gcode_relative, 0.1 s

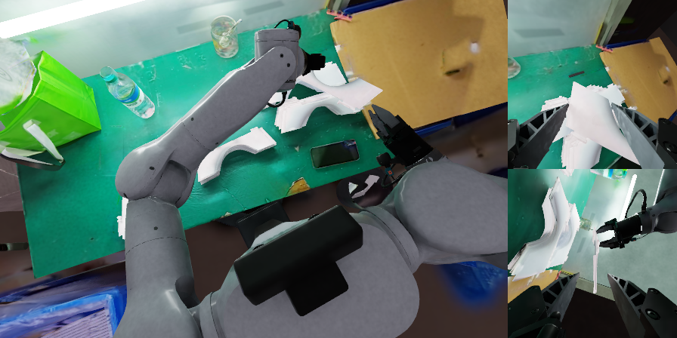R 197 -359 207, 99 15 -6, 1 29 96, 44. L 400 -270 183, 29 -51 -81, -58 -76 27, 66. Camera 113 19 796, 15 -8 -98, -46 -89 0

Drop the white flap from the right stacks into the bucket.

T1 G91 G1 X9.5 Y2.0 Z0.5 A0.2 B-0.3 C0.0 S35.0
T2 G91 G1 X0.0 Y0.0 Z0.0 A0.0 B0.0 C0.0 S24.6
